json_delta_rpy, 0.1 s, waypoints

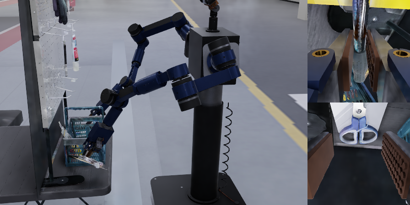R 631 -211 82, 69 8 -72, -13 99 -1, 42. L 608 317 135, 53 -12 -84, 82 35 46, 11. Base. Camera 472 1785 919, -11 -93 -34, -99 12 0

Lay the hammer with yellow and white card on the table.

{"right": {"position": {"x": -0.3, "y": 0.2, "z": -0.5}, "rotation": {"roll": 0.1, "pitch": -0.1, "yaw": 0.3}, "grip": 0.58}, "left": {"position": {"x": 1.9, "y": -4.8, "z": -11.7}, "rotation": {"roll": -4.0, "pitch": 1.5, "yaw": 5.8}, "grip": 0.00}, "base": {"forward": -0.5, "left": 0.3, "turn_left": 0.0}}
